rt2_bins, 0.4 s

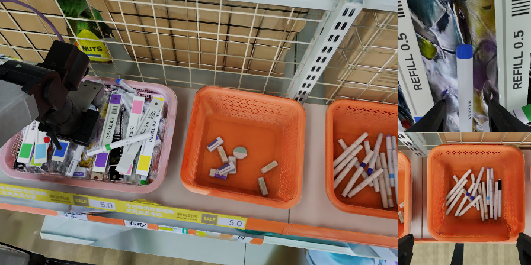R 272 -353 298, 46 1 -89, 1 -100 -1, 90. L 290 266 112, 7 0 -100, -14 -99 -1, 36. Camera 53 -14 803, 37 5 -93, 13 -99 0

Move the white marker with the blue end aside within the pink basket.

0 128 128 128 128 128 128 0 129 128 128 127 126 129 153
